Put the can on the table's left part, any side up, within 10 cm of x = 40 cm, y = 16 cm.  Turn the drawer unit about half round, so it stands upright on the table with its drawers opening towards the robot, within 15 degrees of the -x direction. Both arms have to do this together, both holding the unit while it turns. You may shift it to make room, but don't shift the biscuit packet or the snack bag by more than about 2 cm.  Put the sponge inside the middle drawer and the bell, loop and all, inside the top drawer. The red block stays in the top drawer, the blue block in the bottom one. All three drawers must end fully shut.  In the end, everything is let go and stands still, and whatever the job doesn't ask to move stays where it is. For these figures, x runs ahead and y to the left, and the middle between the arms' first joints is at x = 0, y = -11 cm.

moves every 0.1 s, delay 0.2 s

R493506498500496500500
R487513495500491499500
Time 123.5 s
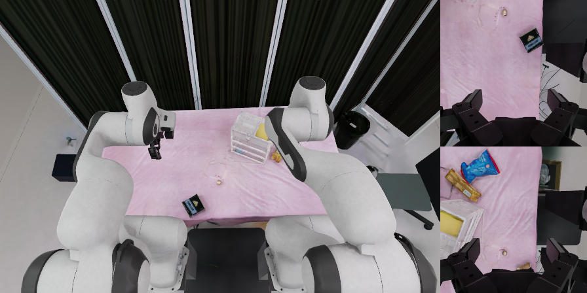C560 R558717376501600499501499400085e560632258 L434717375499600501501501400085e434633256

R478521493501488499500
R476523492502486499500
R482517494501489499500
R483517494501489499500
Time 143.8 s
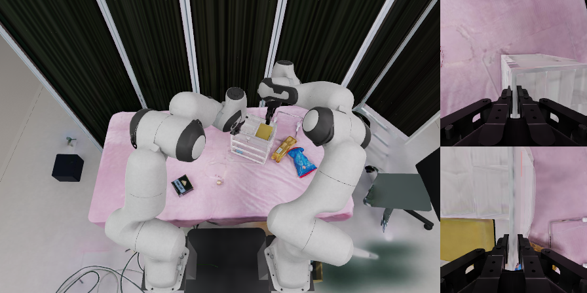C560 R554781451489597476541526587012e583667360 L513777435507599514542484589006e457648346

R499480495500507500490 L495481504500507500494
R494489490500512500490 L489490506499511499494
R491496488500514500490 L485497507499514499494
R487499485501517500490 L482500509499517499494
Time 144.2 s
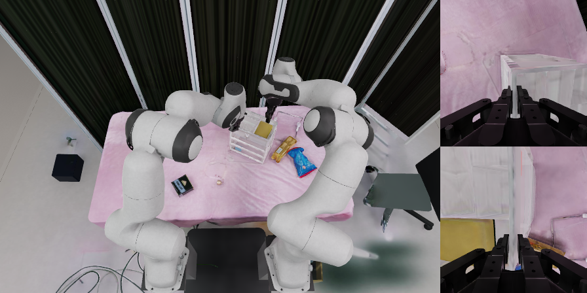C560 R552775449487596477549527583012e583662358 L510771437507599514550485585006e454646345

R486498484501518500490 L481499511500518499494
R485497483501519500490 L483498511500519499494
R485497484501518500490 L484498511500518499494
R484497484501519500490 L486498511499519499494
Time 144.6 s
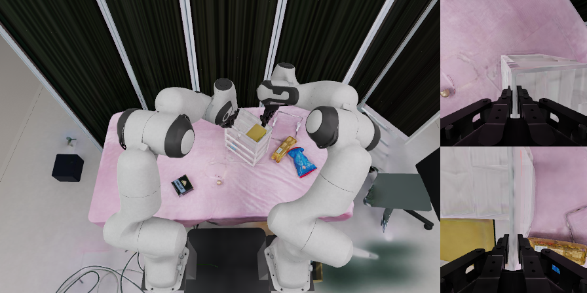C560 R546775442482596481569527567012e582656353 L502771441511599511571485569006e448647348

R484497483501519500490 L487498511499519499494
R483497483501519500490 L489498511499519499494e492505506
R484497485501519500490 L490498511500518499494e494505506
R484497485501519500490 L493498511500518499494
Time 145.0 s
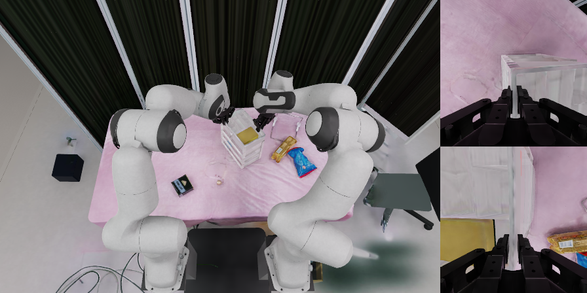C560 R538775434478597487585526545012e579649348 L496771446513599507587485546006e443649351

R484497486501519500490 L494498511500518500494
R483497486501519500490 L496498511499519500494
R484497487501519500490 L498498511499519500494
R484497488501519500490 L500498511500519499494
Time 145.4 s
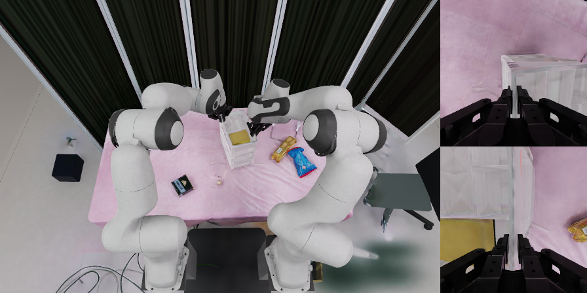C560 R531775427475597493594526520012e575643343 L493771449514599503597485521006e440652354

R484498489502519500490 L501498510500518499494
R485498489501519500490 L504498509499518499494
R486497490501519500490 L506498509499519500494
R488497492501519500490 L509498509499519500494
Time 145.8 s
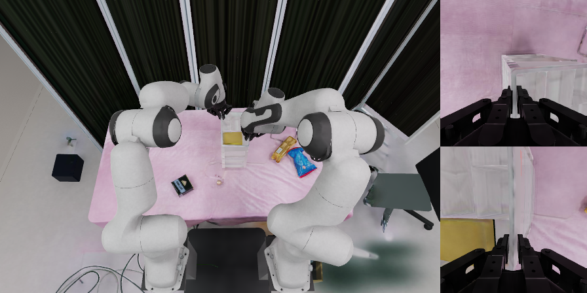C560 R523775421474597501596526493012e569639339 L493771453515599499599485493006e439656357

R488497493502519499490 L509498508500518499494
R488498493501518499490 L511498507499518499494
R488497494501518499490 L511498506499518499494
R488497496501519500490 L512498506499518500494
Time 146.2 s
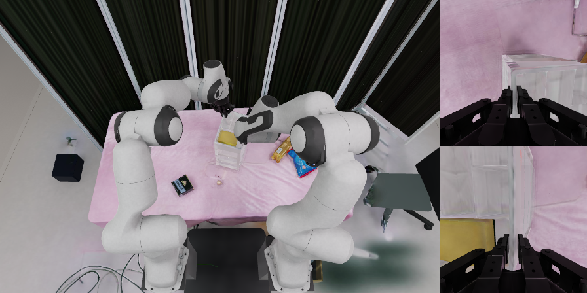C560 R518775417476597508591525466012e564637335 L498771456514599495593485466006e439662361

R488498496502519500490 L513498505500518500494
R487498497502519499490 L513498503500519500494
R487498498501518499490 L512498503500518499494
R486497499501518499490 L512498502499518499494
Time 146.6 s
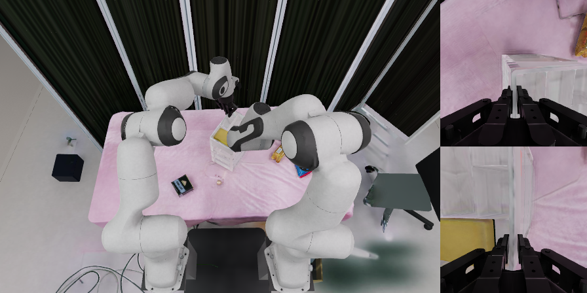C560 R512775414479597514577526442012e557635333 L503771457512599491580485441006e442667364

R487497500501518499490 L512497501499518500494
R487498500501519499490 L513498500500519500494e512509503
R487498501501519499490 L512497498500518500494
R486498503502518499490 L511497498500518500494
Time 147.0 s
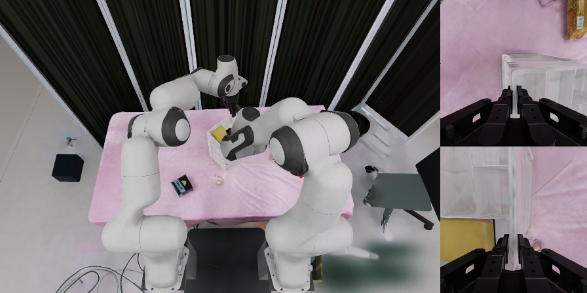C560 R505775413484597519558525423012e549635331 L509772456509599487560485421006e445671366

R486498503501518499490 L510498498499518499495
R486498505501518500490 L510498497499518500495
R487499505501518500490 L510499496500518500495
R489501506501517499490 L509500496500517500495
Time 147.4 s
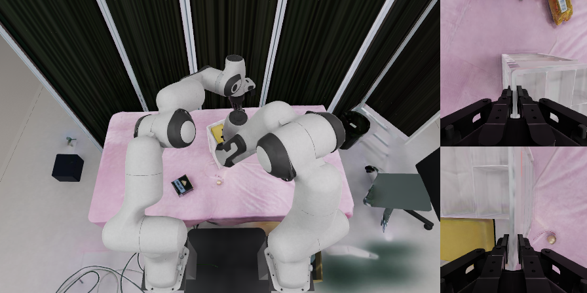C560 R498775413490597523535525410012e541636330 L514771454505599485536484408006e449673366

R491503505500514499490 L506502496500513499495
R494502504500508499490 L502502500500508499495
R497503504500506500490 L501502501500506499494
R498503503500506500490 L503502500500506499494
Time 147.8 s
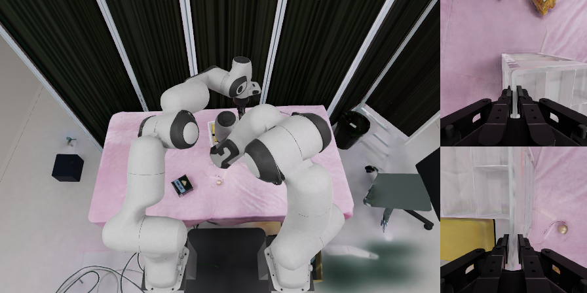C560 R494776415495597525516525405012e535637329 L517773452502599484517484403006e451675367

R498503503500505500490 L501503500500504500494
R500503502 L500502502
R501503501 L499502503
R502504501 L499503503
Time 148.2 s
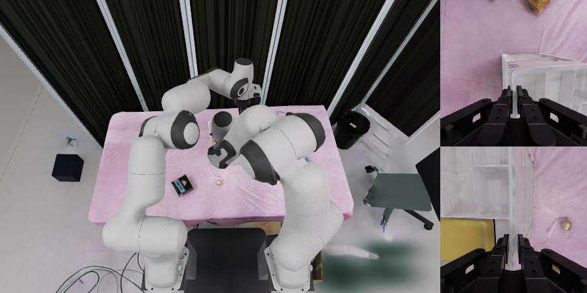C560 R493778416497597525510525404012e532639330 L518774451501599484511484402006e451676367

R501504501 L499502503
R501502501 L499501503
R501501501 L499500503
L499500503
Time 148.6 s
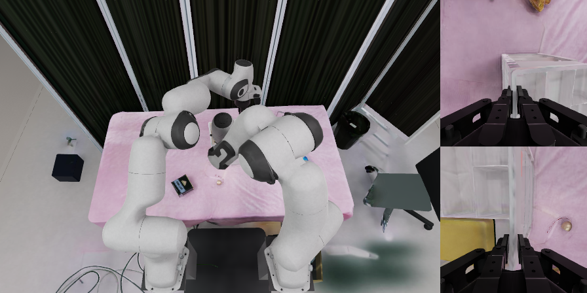C560 R493779416497597525511525404012e532639331 L518776451501599484511484402006e451677367

L499499503
L499498503
R501499501 L499498503
L499499502
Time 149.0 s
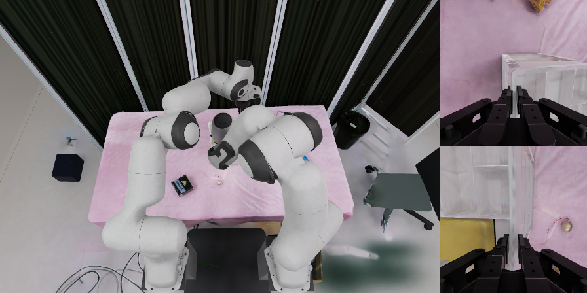C560 R493780416497597525511525404012e532640331 L518776451501599484511484402006e451677367

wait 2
R501501499 L499501501
R501503499 L499502501
R501502500500500500520 L499502501500500500526
R501501500500500500520 L499501501500500500526
